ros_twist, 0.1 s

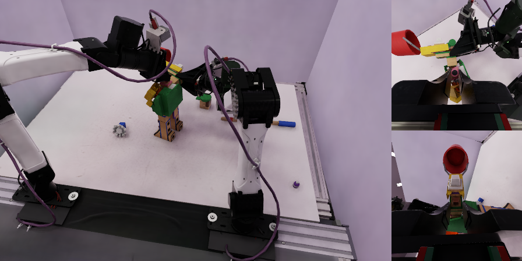R 404 -50 217, 41 91 6, 20 -3 -98, 31. L 344 -14 263, 68 -57 -46, -63 -78 3, 18. Camera -346 -219 727, 70 11 -71, 15 -99 0

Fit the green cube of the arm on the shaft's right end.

right_twist: {linear: {x: 0.009, y: -0.011, z: -0.019}, angular: {x: -0.15, y: 0.09, z: -0.06}}
right_gripper: {position: 0.019}
left_twist: {linear: {x: 0.001, y: -0.003, z: 0.004}, angular: {x: 0.00, y: 0.00, z: 0.00}}
left_gripper: {position: 0.004}
